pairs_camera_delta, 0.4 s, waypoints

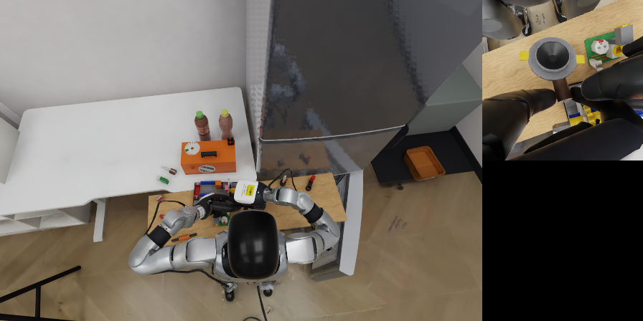R 19 179 1029, -10 54 83, -97 -23 3, 17, tips -19 106 184, -18 136 193, -18 101 111, -38 101 107, -57 105 101. L -14 173 1019, 99 -3 15, -15 -20 97, 34, tips 10 95 192, 12 146 196, 12 102 112, 31 108 109, 50 113 101. Camera 1120, -1 -46 -89

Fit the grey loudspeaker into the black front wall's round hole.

R: position x=+1 y=-9 z=-1 rotation rx=+0.6 ry=-0.3 rz=+1.2 grip=-17 thumb thumb_x=+0 thumb_y=-1 thumb_z=+0 index index_x=+0 index_y=+0 index_z=+0 ring ring_x=+0 ring_y=+0 ring_z=+0 | L: position x=+0 y=-1 z=+0 rotation rx=+0.2 ry=+0.0 rz=+0.0 grip=-3 thumb thumb_x=+0 thumb_y=+0 thumb_z=+0 index index_x=+0 index_y=+0 index_z=+0
